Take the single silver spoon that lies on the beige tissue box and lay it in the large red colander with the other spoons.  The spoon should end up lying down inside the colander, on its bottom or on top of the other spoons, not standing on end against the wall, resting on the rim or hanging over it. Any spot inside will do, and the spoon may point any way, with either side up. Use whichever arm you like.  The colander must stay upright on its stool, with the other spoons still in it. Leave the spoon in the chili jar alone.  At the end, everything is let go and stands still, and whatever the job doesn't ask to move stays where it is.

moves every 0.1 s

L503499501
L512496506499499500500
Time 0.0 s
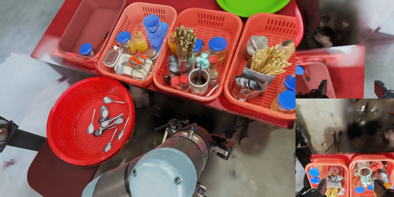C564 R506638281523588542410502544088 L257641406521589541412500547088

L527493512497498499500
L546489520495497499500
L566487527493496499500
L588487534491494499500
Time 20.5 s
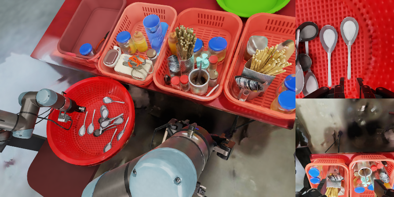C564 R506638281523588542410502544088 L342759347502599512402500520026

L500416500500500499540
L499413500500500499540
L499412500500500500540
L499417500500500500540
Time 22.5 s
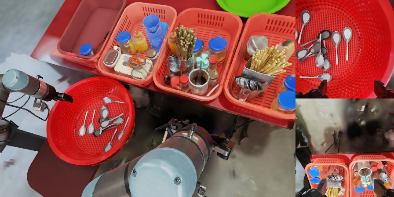C564 R506638281523588542410502544088 L342717347502599512402500520087

hold
hold
hold
hold
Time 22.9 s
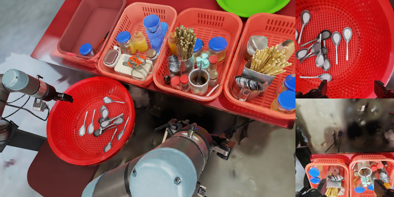C564 R506638281523588542410502544088 L342717347502599512402500520087

done
